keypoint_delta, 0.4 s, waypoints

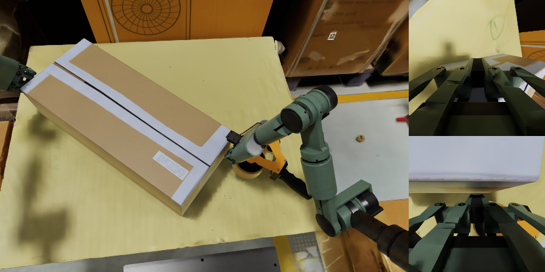R 129 762 319, -21 96 17, 57 -2 82, 0. L -485 758 549, 31 86 40, 50 -50 70, 0. Camera 860, 6 89 44, 100 -7 0

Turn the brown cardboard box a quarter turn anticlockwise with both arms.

R489501503500499501500499501 L506505495499500500499500500
